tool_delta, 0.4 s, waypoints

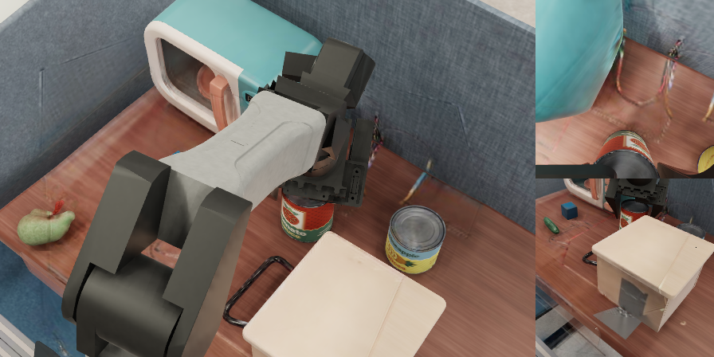R 48 796 488, 7 90 43, 98 1 -18, 74. Camera 849, 0 84 55, 100 0 0

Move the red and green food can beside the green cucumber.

R505499488499500500475
